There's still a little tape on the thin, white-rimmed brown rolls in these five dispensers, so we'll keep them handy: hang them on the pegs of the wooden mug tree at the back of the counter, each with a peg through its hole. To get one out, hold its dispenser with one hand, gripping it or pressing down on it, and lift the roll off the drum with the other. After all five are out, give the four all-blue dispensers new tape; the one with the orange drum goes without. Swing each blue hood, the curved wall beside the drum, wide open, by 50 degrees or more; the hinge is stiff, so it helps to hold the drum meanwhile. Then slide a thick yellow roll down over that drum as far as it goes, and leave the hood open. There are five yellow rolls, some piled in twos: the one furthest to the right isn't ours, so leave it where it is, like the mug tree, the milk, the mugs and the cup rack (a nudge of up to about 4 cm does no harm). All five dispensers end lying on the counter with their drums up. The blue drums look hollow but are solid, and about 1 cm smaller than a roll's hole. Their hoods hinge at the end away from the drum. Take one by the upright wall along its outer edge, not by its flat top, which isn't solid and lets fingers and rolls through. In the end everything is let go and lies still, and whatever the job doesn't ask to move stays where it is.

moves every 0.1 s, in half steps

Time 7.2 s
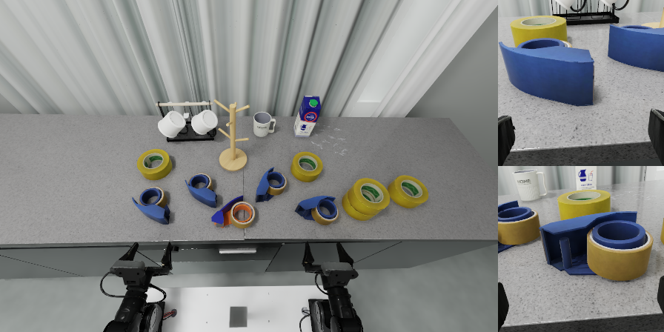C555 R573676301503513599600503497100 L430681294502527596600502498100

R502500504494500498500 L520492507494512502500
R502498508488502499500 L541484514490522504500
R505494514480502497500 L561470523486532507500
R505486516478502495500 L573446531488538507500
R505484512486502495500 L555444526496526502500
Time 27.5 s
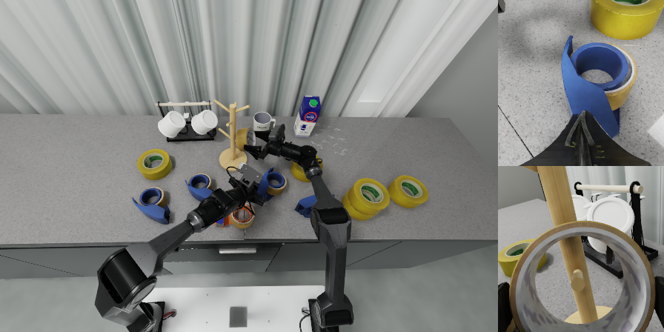C555 R507655395410506543544515589091 L514668345547566559578501438000

R494524492502494500490
R494516490
R493510488500494502490
R493506486500494504490
R495504486502494504490
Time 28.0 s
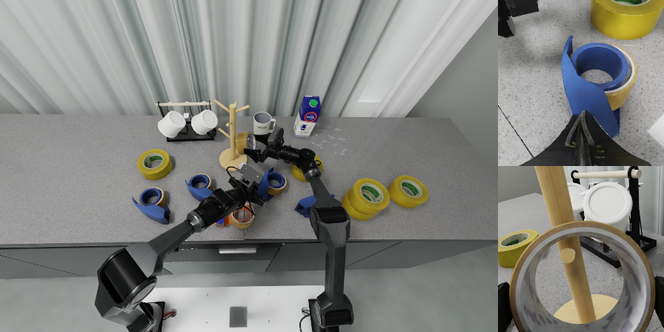C555 R507661396410508543544514589091 L514668345547566559578501438000

R495500486502494506490
R496494492500496508490
R498488496498498508490
R498486496498498508490
R498486496498498508490
R498486496498498508490
R498486496498498508490
R498486496500498508490
R498486496500498508490
R498486496500498508490
R498486496498498508490
R498486496498498508490
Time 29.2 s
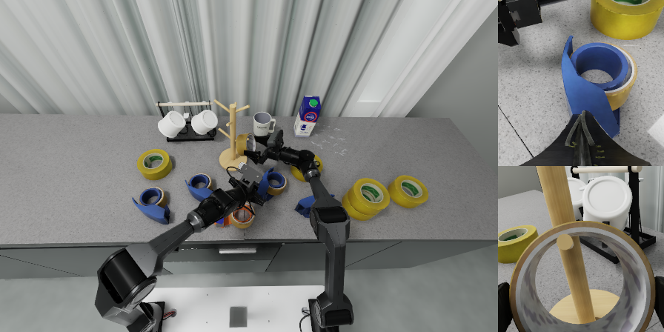C555 R507664396410509543544512589091 L514668345547566559578501438000

R498486496500498508490
R498486498500500508490
R498486500500500508490
R500484500498502508490
R500484500498502508490
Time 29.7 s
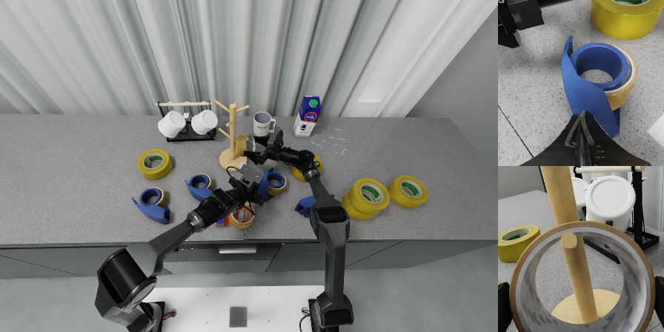C555 R507664395410508542543513589091 L514668345547566559578501438000

R500486502500502508490
R500486502500502506490
R500484502500502506490
R500486502500502506490
R500486502500502506490
R500486504500502506490
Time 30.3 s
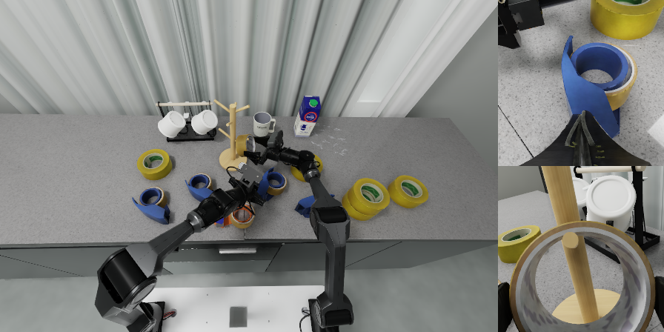C555 R507664395410508542543513589091 L514668345547566559578501438000

R500486504500502506490
R500486504500502506490
R500486504500502506490
R500486504500502506490
R500486504500502506490
R500488504500502506514
R500490504500502506510
R500490504500502506507
R500488504498502506500
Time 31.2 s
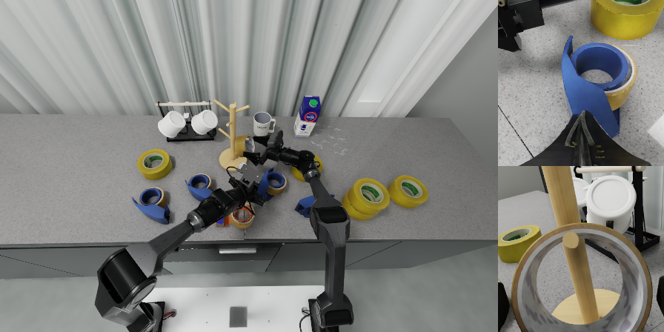C555 R507664395410508542543513589099 L514668345547566559578501438000

R508478504498502506500
R516468503498502506500
R542462492
R567460481
R559472483
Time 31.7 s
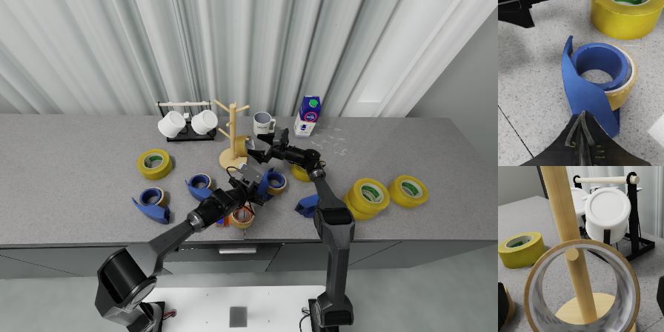C555 R512658394410506543544514589099 L514668345547566559578501438000

R551492482496502492500
R543508478493502482500
R541524472489500468500
R541544470488500455500
R539570466485498441500
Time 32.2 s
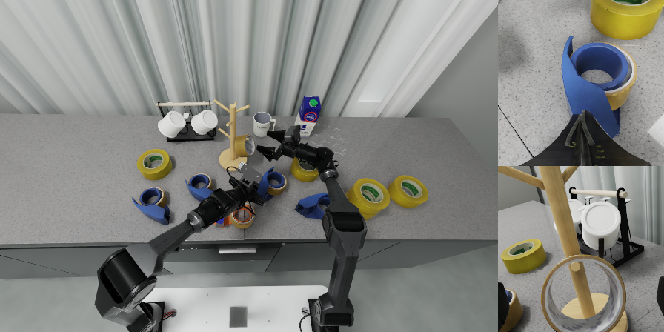C555 R520650390412509546547515587099 L514668345547566559578501438000

R538592464483500431500
R541602468481502427500
R545604472483504425500
R551606478484506423500
R555604479484508423500
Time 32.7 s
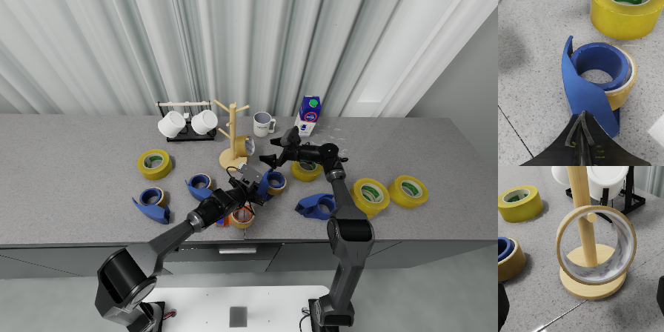C555 R523656382418538542549509587099 L514668345547566559578501438000

R557602479486510423500
R561598481488510422500
R565592483490512420500
R571590483492512420500
R575586485492512420500
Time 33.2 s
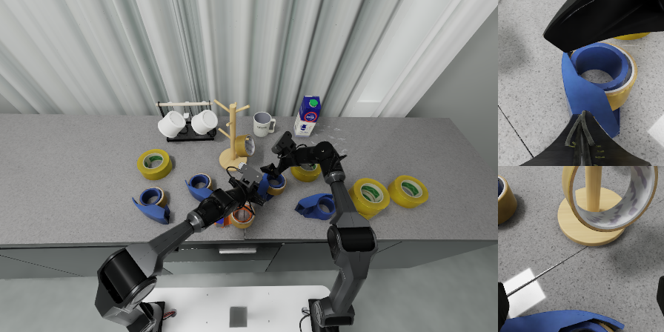C555 R526662374435565539551500586099 L514668345547566559578501438000

R579582486494510422500
R584578490496512422500
R586572494499512424500
R582564506501510436500
R583556512503510440500
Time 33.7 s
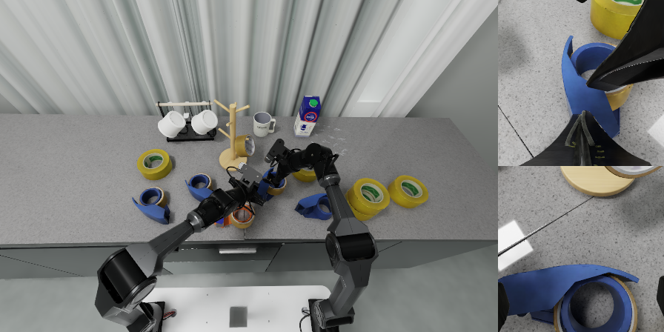C555 R529667367454582534550492586099 L514668345547566559578501438000

R585554514505510440500
R581550518507510444500
R573546521506506454500
R567542521504504460500
R565542519502504464500
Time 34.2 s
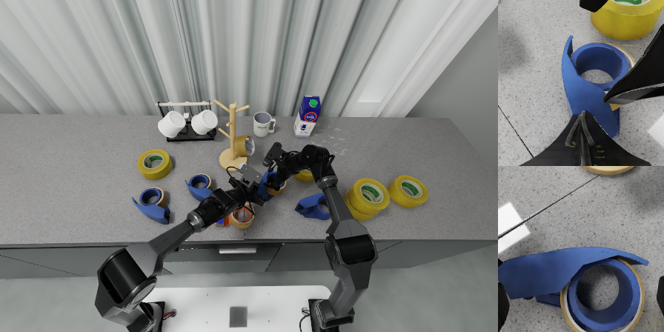C555 R531669363460586532550491586099 L514668345547566559578501438000

R561540519502504466500
R559540519503504468500
R561540519502504466500
R565542521502504464500
R567544521504504462500
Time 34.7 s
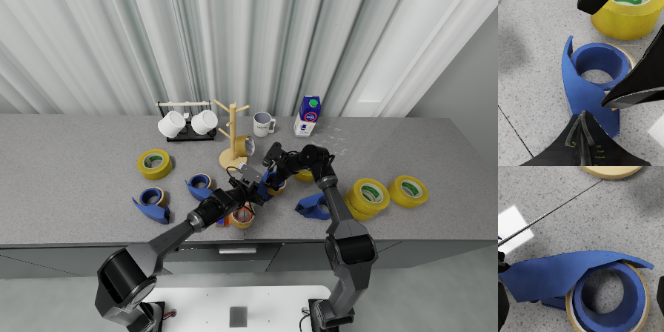C555 R530669363459586531550493586099 L514668345547566559578501438000

R567544521504504462500
R567544521504504462500
R567544521504504462500
R567542521504504464500
R561538519504504466500
R555532518505502470500
R549524518505502474500
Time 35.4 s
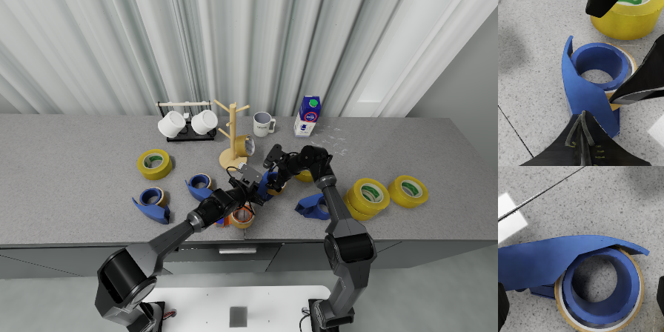C555 R533672363465589530550490586099 L514668345547566559578501438000

R541514514505502478500
R533508513507502482500
R525502511505502486500
R516500509506500492500
R508498506504500496500
